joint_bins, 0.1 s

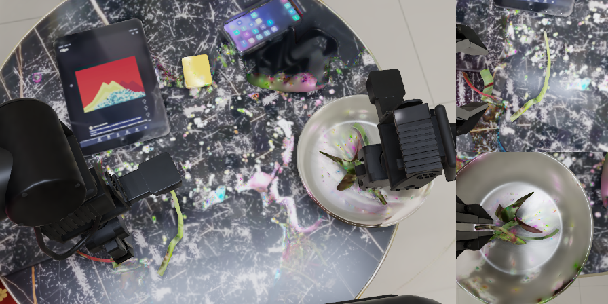R joints -26 -52 51 -98 -127 51 -69, 326 -243 58, -1 0 -100, -1 -100 0, 11. L joints -65 46 -96 -115 77 76 15, 297 180 79, 0 -1 -100, -93 -35 1, 71. Camera 157 17 892, 28 -4 -96, -12 -99 0

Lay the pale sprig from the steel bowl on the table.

127 124 126 121 119 127 120 15 119 131 113 119 105 123 107 173
